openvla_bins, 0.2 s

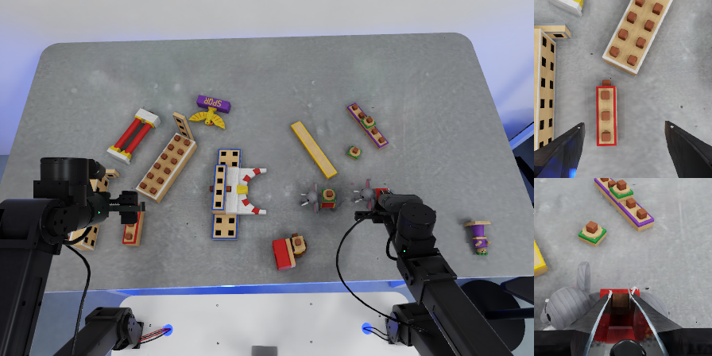R 282 40 810, 0 -57 82, 100 0 0, 13. L -308 55 688, 1 -2 100, 100 1 -1, 61. Camera 847, 0 -41 -91

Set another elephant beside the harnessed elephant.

128 130 133 128 128 128 0 128 128 128 128 128 128 178
